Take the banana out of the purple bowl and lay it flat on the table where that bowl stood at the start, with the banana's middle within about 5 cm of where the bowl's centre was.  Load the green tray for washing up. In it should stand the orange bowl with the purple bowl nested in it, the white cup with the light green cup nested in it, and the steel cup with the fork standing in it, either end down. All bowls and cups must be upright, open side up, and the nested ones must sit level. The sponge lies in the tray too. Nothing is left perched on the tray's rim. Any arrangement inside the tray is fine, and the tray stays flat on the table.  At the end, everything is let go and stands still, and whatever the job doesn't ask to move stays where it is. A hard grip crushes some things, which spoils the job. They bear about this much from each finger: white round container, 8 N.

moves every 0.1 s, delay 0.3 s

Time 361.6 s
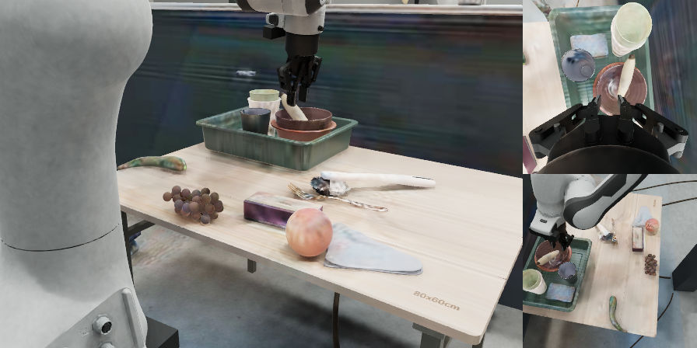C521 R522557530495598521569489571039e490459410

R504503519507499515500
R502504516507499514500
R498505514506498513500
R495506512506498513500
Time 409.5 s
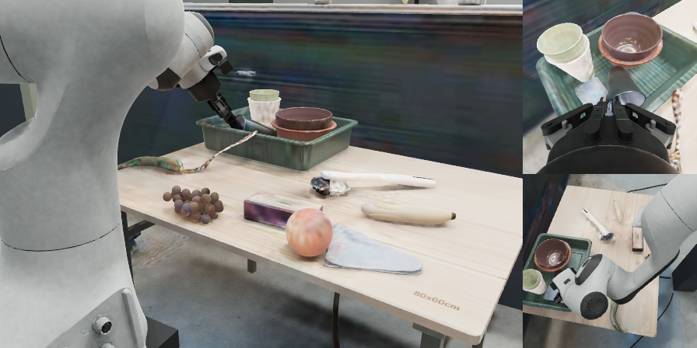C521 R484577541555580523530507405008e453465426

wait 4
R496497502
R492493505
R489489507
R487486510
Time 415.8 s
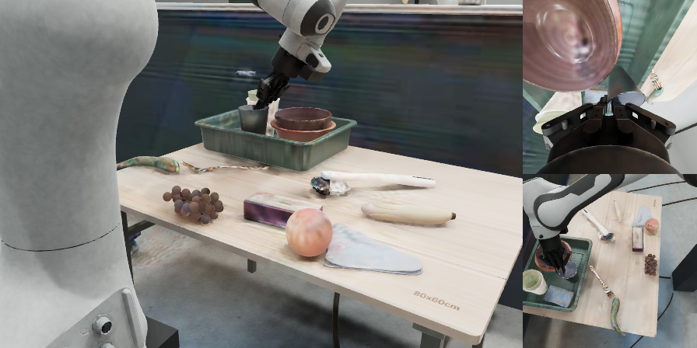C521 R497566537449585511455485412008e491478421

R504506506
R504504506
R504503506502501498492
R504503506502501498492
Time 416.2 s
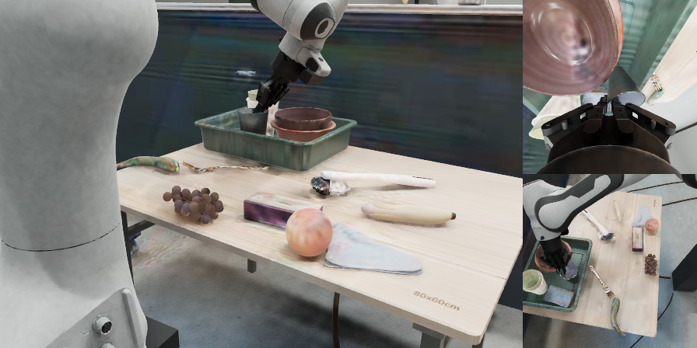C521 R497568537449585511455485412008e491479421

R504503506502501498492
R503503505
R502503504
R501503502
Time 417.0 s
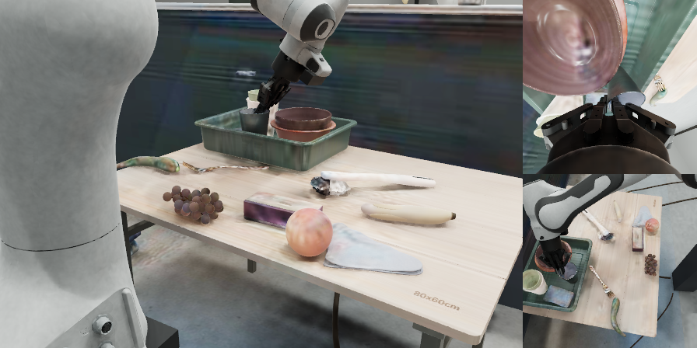C521 R498568538450586513454487412008e491479421

R500503501
R500503501
R500503500
R500503500
R500503500
R500503500
R500503500500500500514
R500503500500500500514
R500503500500500500514
R499500499499500500506
R500495499
R501492499
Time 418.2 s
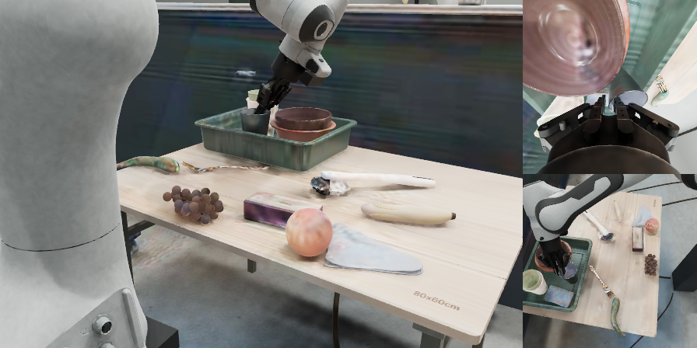C521 R498569538451586514454488412019e491479421

R501492499
R500494498
R499495497
R499496496
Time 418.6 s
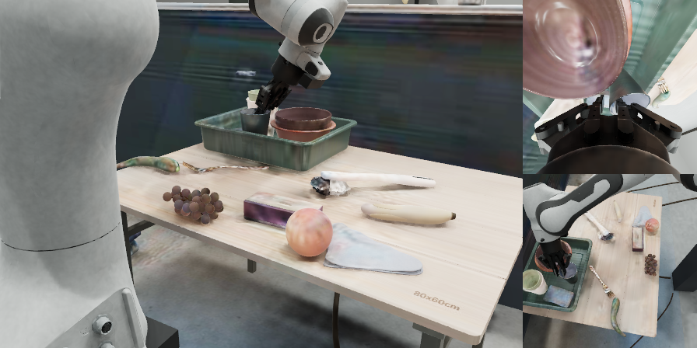C521 R498570539451586514454488412022e491480422

R498497496
R502493495
R505489495
R511481494
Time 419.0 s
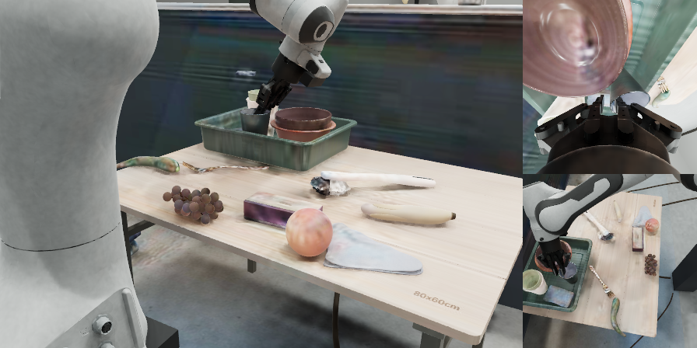C521 R498569539451586514454488412022e491480422

R516474493
R509469486499498497500
R500466479498494495500
R487470472497491492519
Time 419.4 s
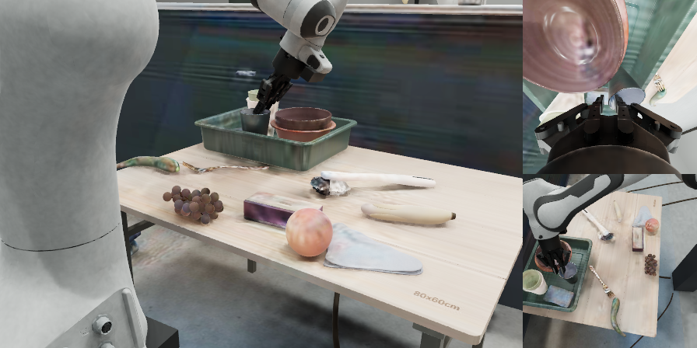C521 R499566538451586513455487412022e491478421

R478475466497488490519
R472484462497486488516
R469490459498485487508
R468500458499484486500
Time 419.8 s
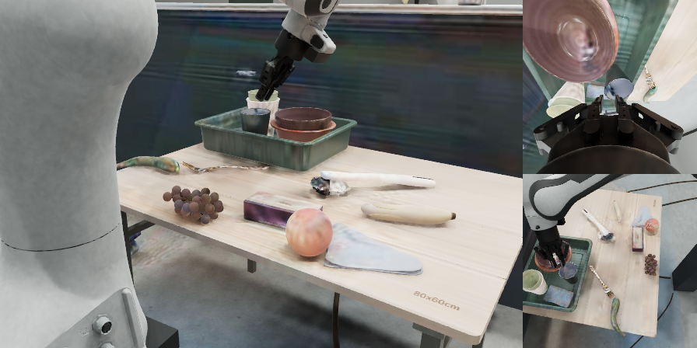C521 R499555535453588510458488410029e490471418

R470508459500484486500
R472517460501485486500
R474524462501485487500
R475528463502486487500
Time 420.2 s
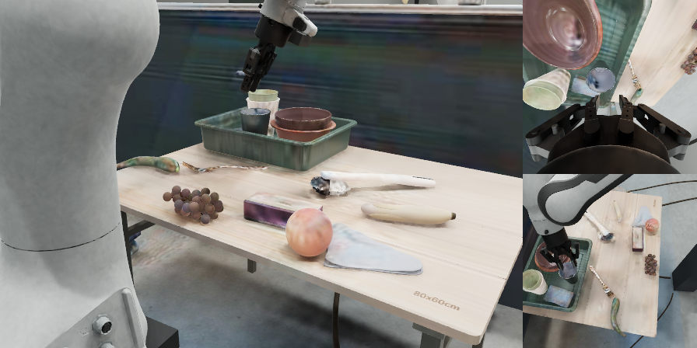C521 R491551528460592503468489406041e485460414

R476530465502486487500
R477530466503485487500
R478530468504485487500
R479530469504485487500
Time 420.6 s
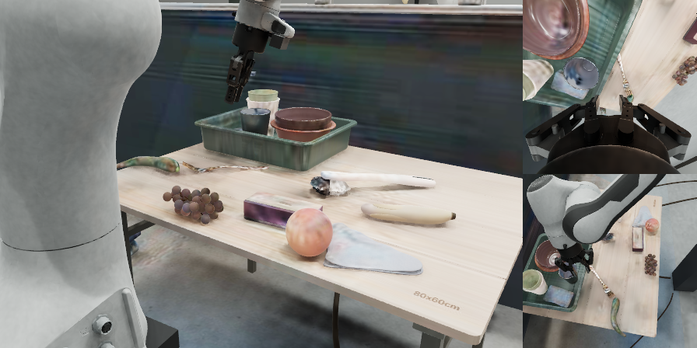C521 R481556518471596496481491402041e479451410

R480530469505485488500
R487521476504489491500
R489519479504489492500
R492517482504490492500
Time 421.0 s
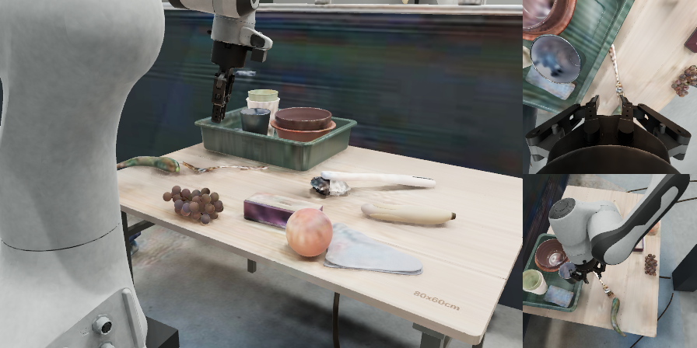C521 R474565510482598495493494400041e474447408

R492518484505490492500
R493514487504492493500
R494514490504493494500
R497512493504494495500
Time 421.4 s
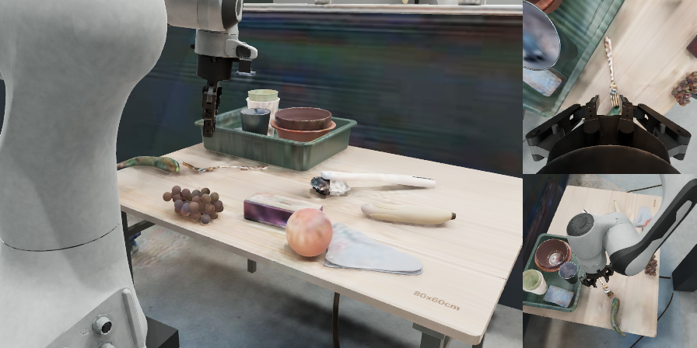C521 R470571504490599495502495400041e471445407

R498512494504495495500
R498512495503495496500
R498512495503496496500
R497512497503496496500
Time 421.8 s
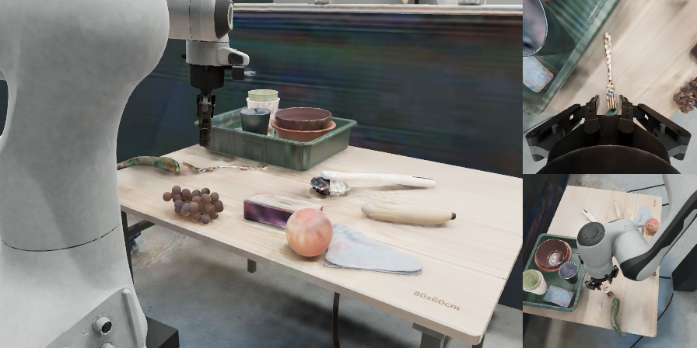C521 R468575502494600496508497400041e470445407

R497512498504496496500
R497511498504497497500
R497509499503498498500
R498508499503499498500
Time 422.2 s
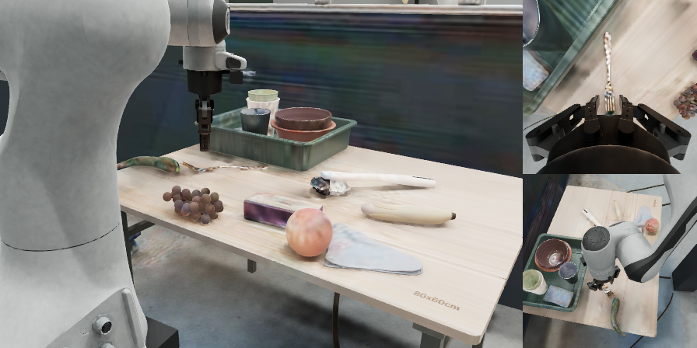C521 R468577501497600497512497401041e469445407

R498506500503499498500
R498506501503499499500
R498505500
R498505500
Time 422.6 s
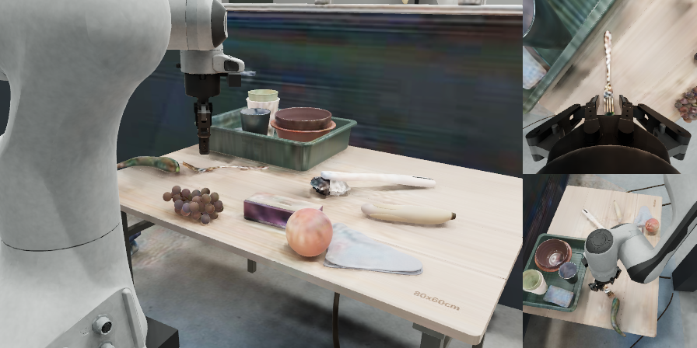C521 R468579500499600498514498401041e468445408

R498505500
R498503500
R499502500
hold
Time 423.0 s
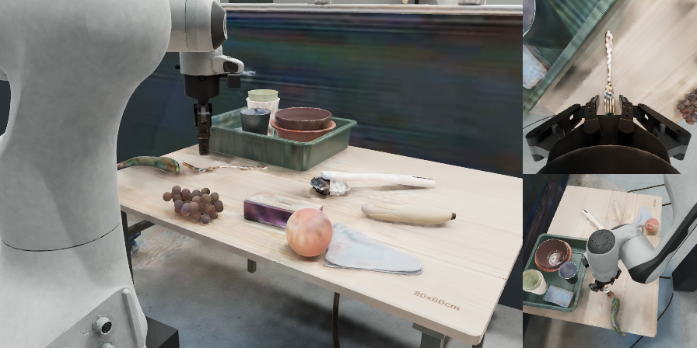C521 R467579500499600499514499401041e468445408

hold
hold
hold
R501509501
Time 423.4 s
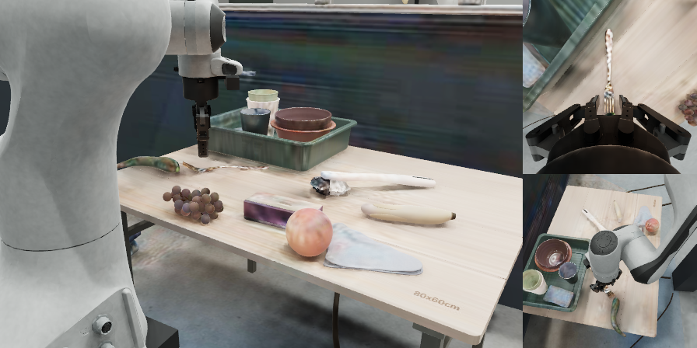C521 R467580500500600500515500401041e468445408

R501516502
R501521502
R500522502
R500520503
R500516504
R500513505
R500509506
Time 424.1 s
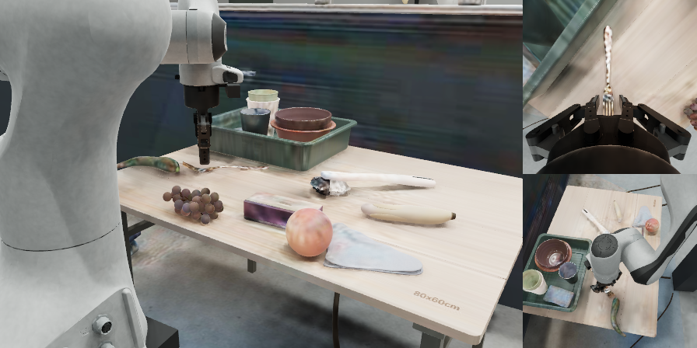C521 R468585500500600500515500401041e469447410

R500508506
R501508507
R501508507
R501509507
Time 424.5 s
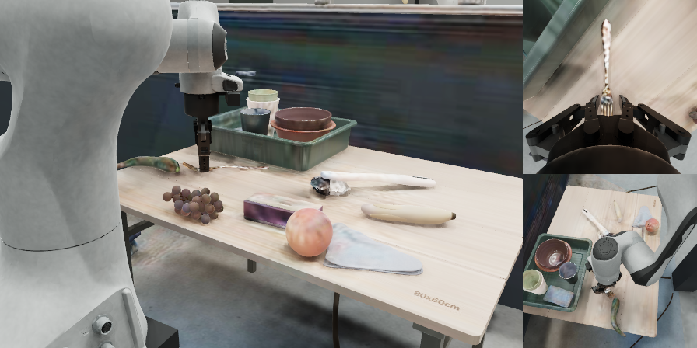C521 R467588499500600500515500401041e469449411

R501508506
R501506506
R500504506
R501503506
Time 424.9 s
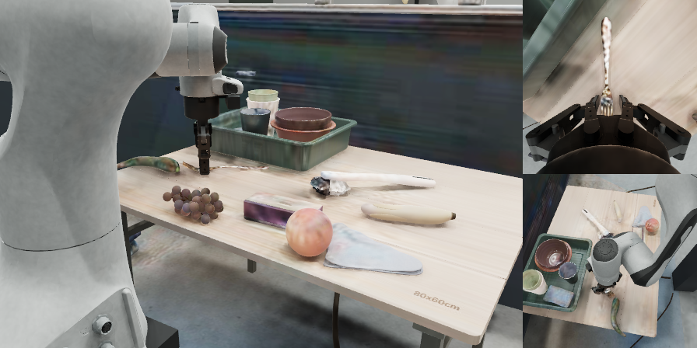C521 R467590499500600500515500401041e469450412

R501503506
R501503506
R500503505
R500503503
R500503502
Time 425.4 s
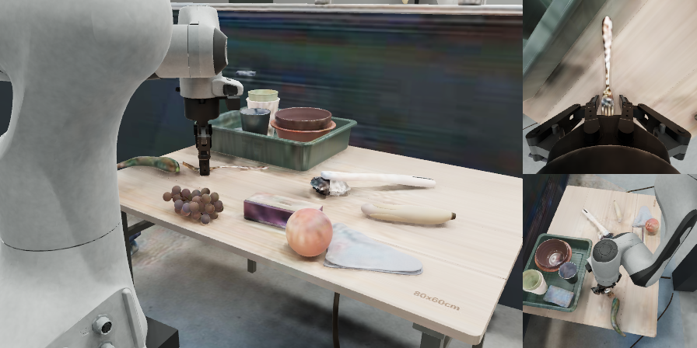C521 R467590500500600500515500401041e469450413

R500503501
R500503501
R500503500
R500503500
R500503500
R500503500
R500503500
R500503500
R500503500
R500503500499500500460
R500503500499500500460
R500503501499500500461
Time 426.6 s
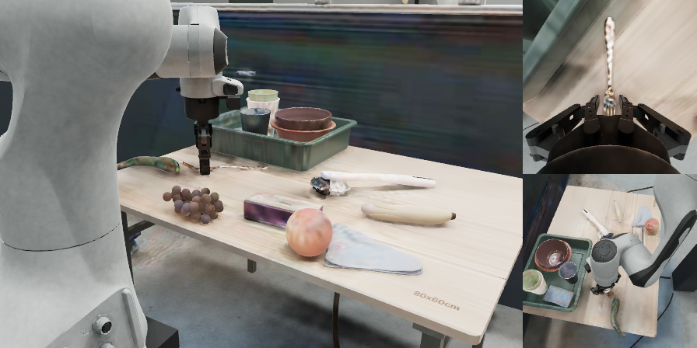C521 R467590501500600501515501401041e469451413

R500504502500500500470
R500503500500500500475
R499503499500500500475
R499503499500500500475
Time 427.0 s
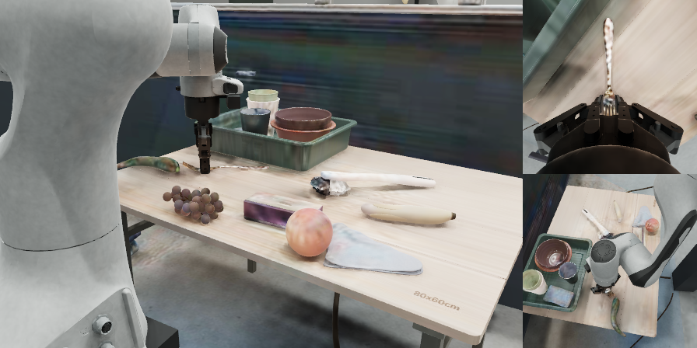C521 R468590501500600500514500401025e469450413

R499503499
R499503499
R499503499
R499503499
R499503499
R499503499
R499503499
R499503499
R499503499
R499503499
R499503499
R499503499
R499503499
R499503499
R499503499
R499503499
R499503499
R496494496
R494486494
R491477491
R488469489
R488460487499501502490
R489455483498503503490
R492447482498508508490
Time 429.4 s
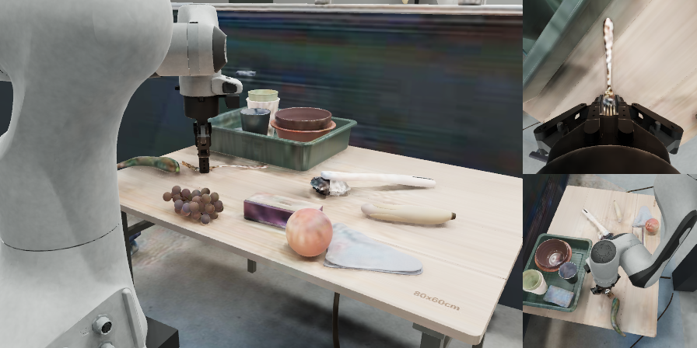C521 R467589501500600500515500401025e469450413

R495441482497511513490
R500439484498513517490
R503440486498514519490
R503443489500515520490
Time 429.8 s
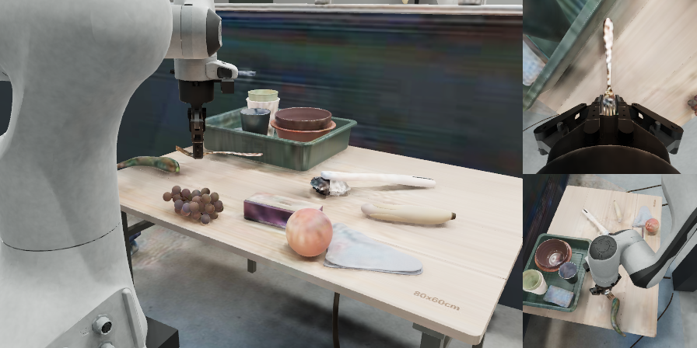C521 R464580502497600501510501400025e468446409

R502445492500515521490
R499446494502515522490
R498446496503514522490
R498446497504514521490
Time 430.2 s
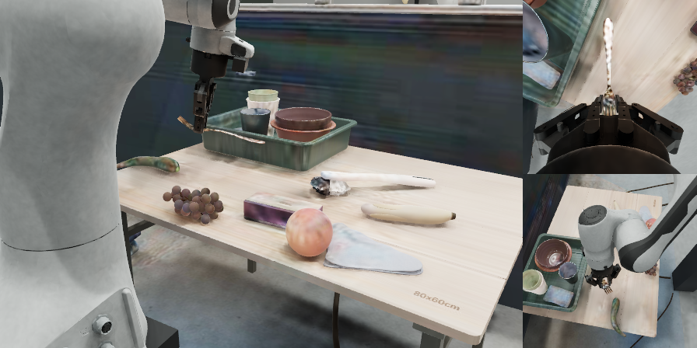C521 R466565502480598503492501400025e470441401

R498446498505514521490
R499448500506514520490
R500450502508514520490
R503455506509514520490
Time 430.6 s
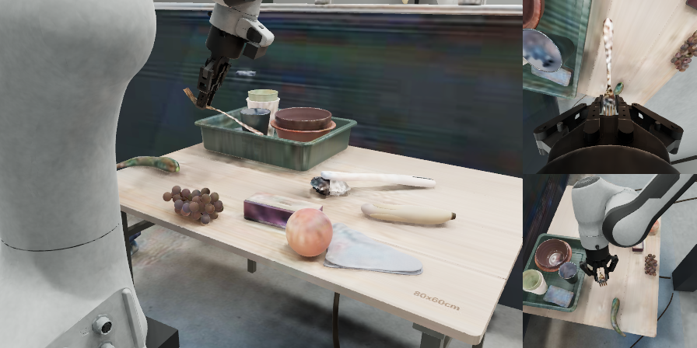C521 R468554504463593509475500403025e472438396

R506458508510514520490
R509463513511514519490
R512466517512514518490
R513469521513514518490
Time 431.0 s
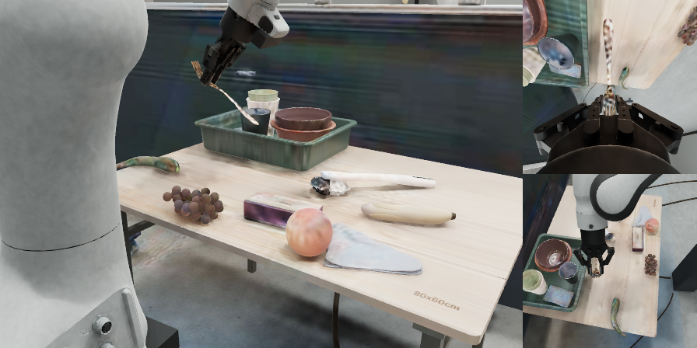C521 R471541509448582525456500410025e473436391

R515471524514514517490
R516474528515514516490
R518476530516515516490
R519477532517516514490
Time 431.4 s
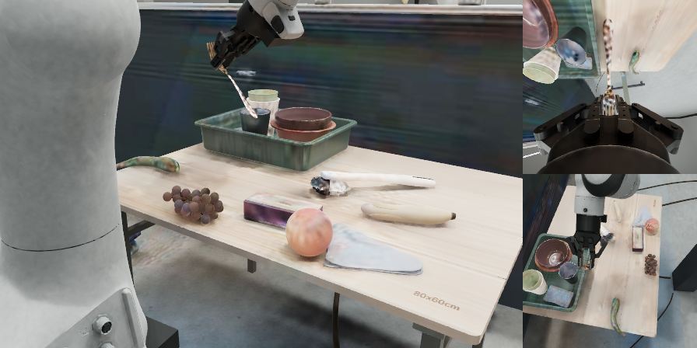C521 R477533515441569542441499419025e476436390

R519478531517515513490
R513481523513511509490
R511482520512510507490
R509482519512509506490
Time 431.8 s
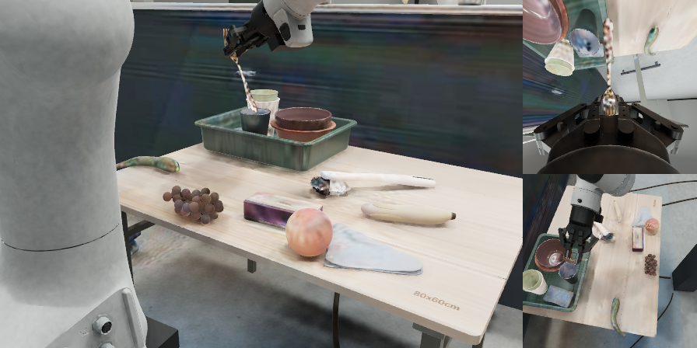C521 R483529522439555558430498429025e480437391

R508482517512509505490
R507484515511508504490
R505486511509506502490
R504489509509506502490
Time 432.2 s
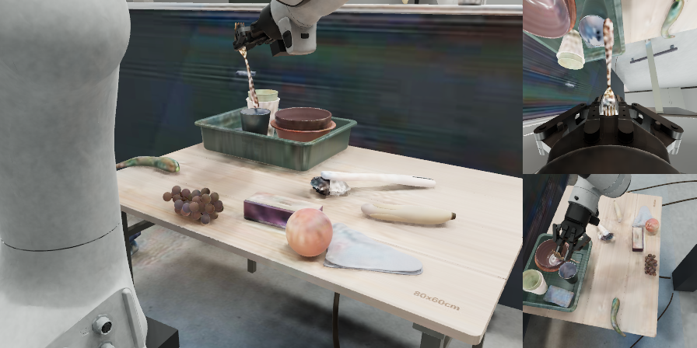C521 R488525529443542570422497438025e483440392

R503490509509506502490
R503492508510507503490
R504493508510508503490
R504494508511508503490
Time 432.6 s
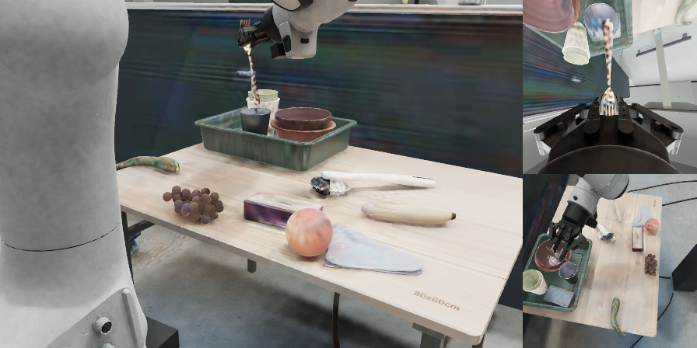C521 R491524532446535576418497443025e485441393

R503493506509506501490
R501492503506504500490
R499490502505502499490
R498488501504502498490
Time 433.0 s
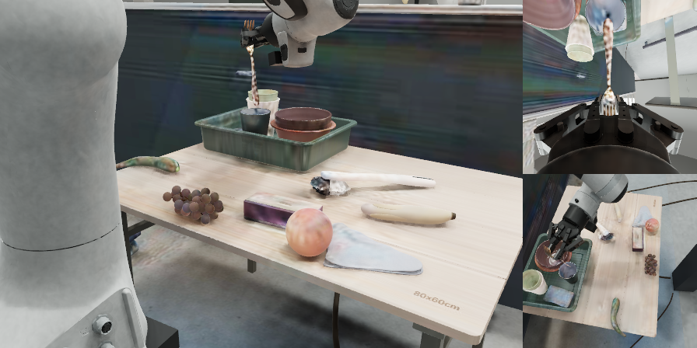C521 R492525535450528582414497448025e487443394

R498487501504502498490
R498488501504502498490
R498490499503501498490
R499493498
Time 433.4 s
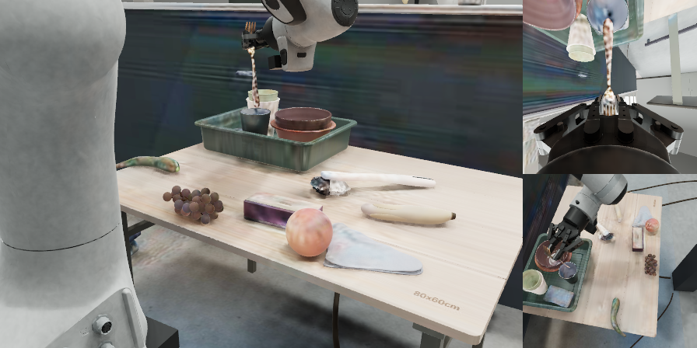C521 R493526535451526583414497449025e488444394

R499496496
R499498496
R498500496
R497501496
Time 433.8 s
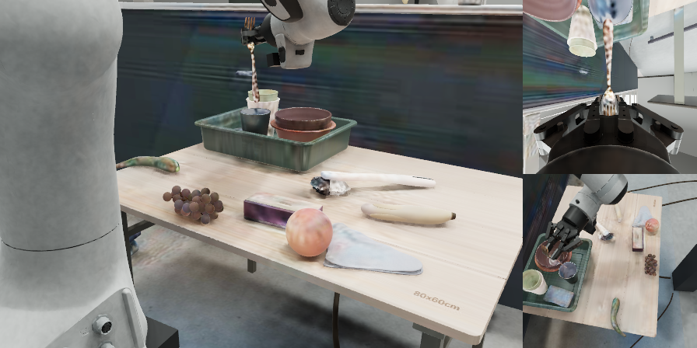C521 R493523536452523584413500450025e488443393

R498502496
R499501497
hold
hold
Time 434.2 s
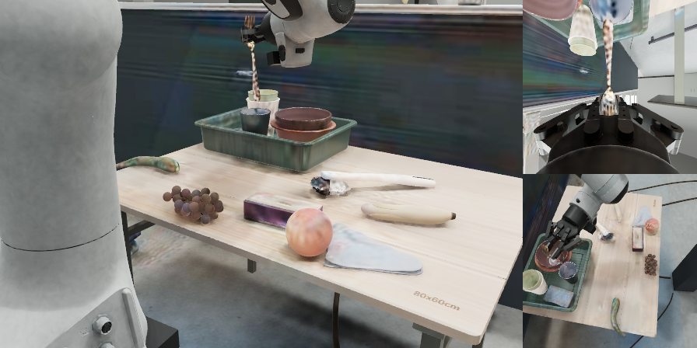C521 R493523536452524584413500451025e488443393

hold
hold
hold
R500512501
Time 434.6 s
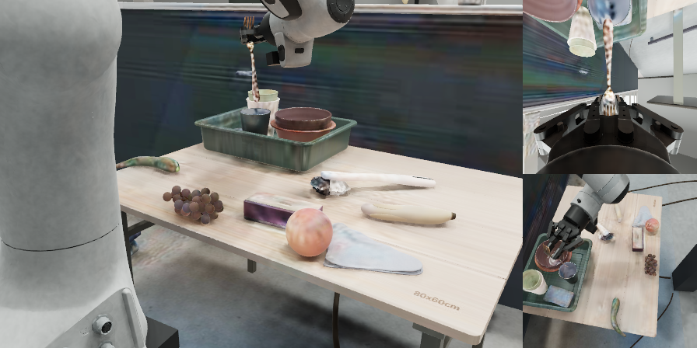C521 R492523535452524584413500450025e488443393

R500524501
R500535502
R500543504
R500545506
R500543507
R500539509
R500533510
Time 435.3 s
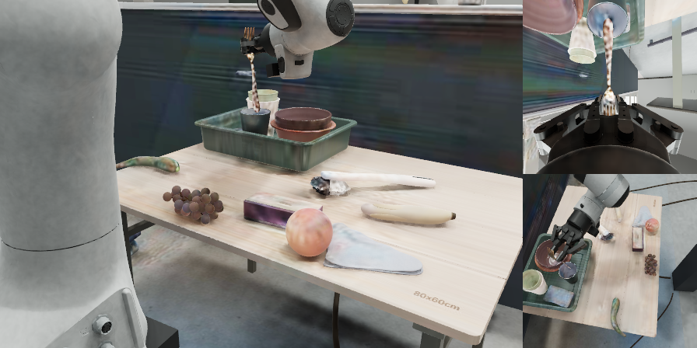C521 R493529534452525584413500451025e489444393

R501527512
R502522513
R502519513
R502517512
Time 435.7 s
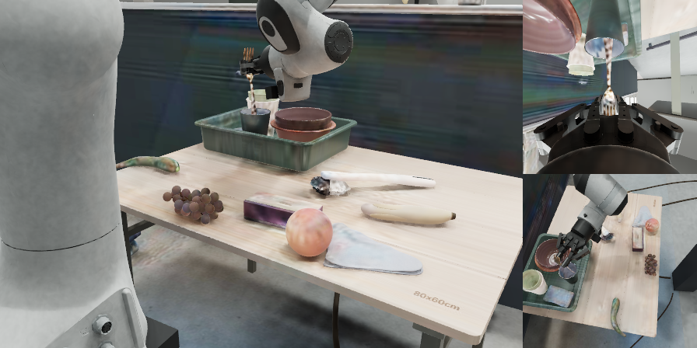C521 R492541532452525584413499450025e493449396

R502516512
R502513512
R502513512
R501514512
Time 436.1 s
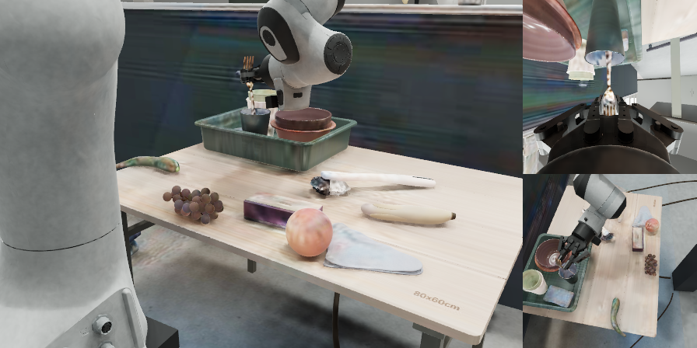C521 R492545533452525584413499450025e495451398

R501513511
R501511511
R501509511
R502507511
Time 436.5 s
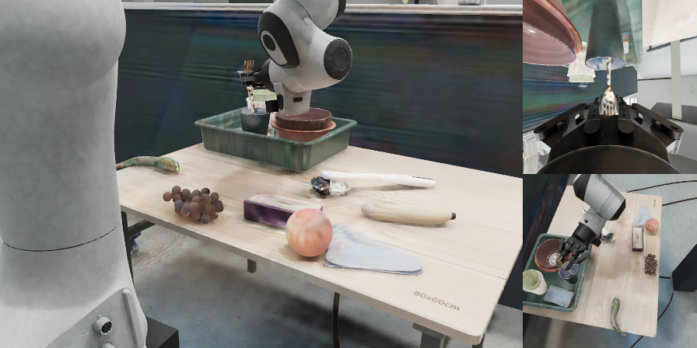C521 R492547533452525584413500450025e496453399

R502506511
R501506510
R500505507
R500503504
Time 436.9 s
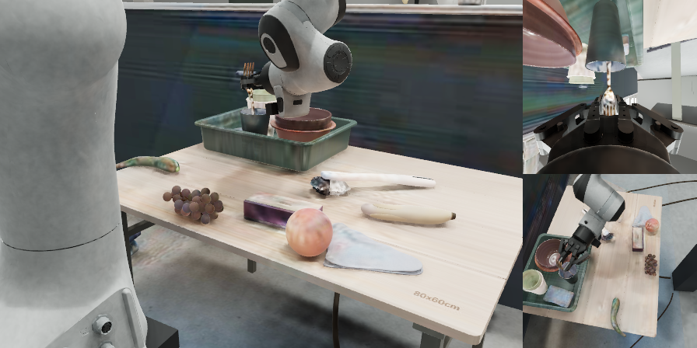C521 R492549533452525584413500450025e496454400

hold
hold
R501498498
R500498498
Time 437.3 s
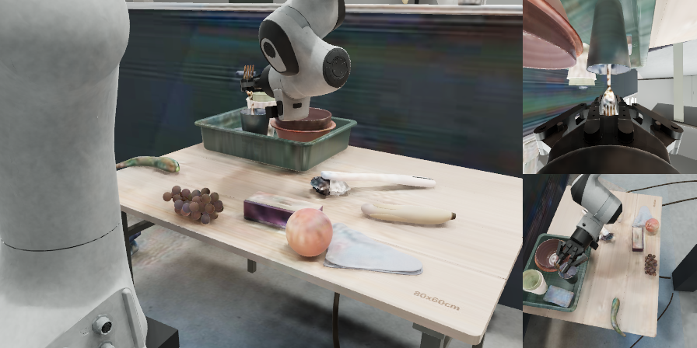C521 R492550536452524584413500450025e497456401

R500498498
R500498498
R500498498
R500498498
R500498498
R500498498
R499499498500500500521
R499499498500500500521
R499500498500500501521
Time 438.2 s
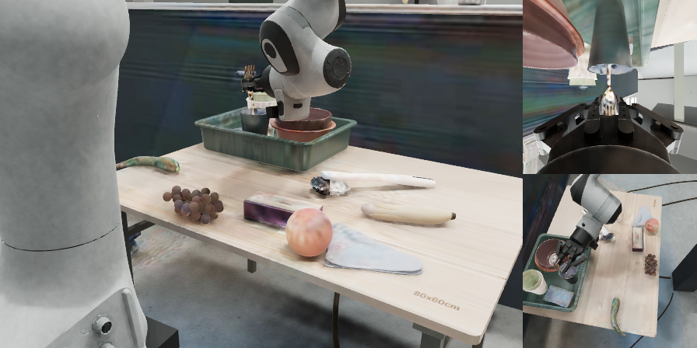C521 R493550536452524584413500450025e497456402

R499500497500500501515
R499500497500500501507
R499500497
R499500498
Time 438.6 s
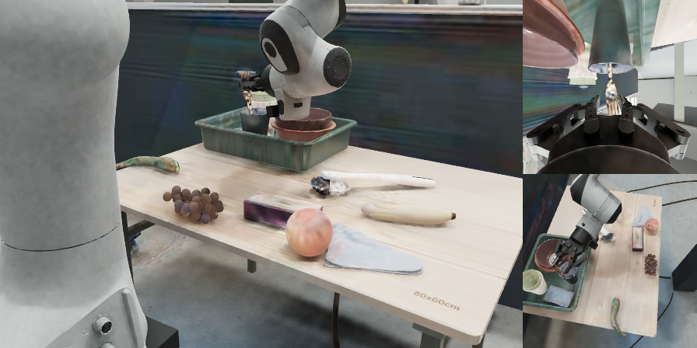C521 R493550536452524584413500450039e497456402

R499500498
hold
hold
hold
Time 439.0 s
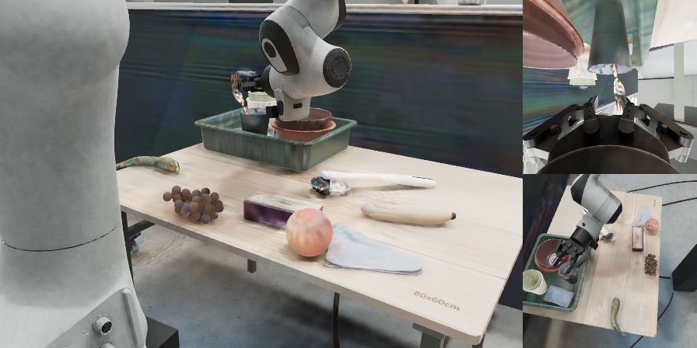C521 R493550536452524584413500451046e497456401

hold
R502497496
R504496492
R508495485
R511494479
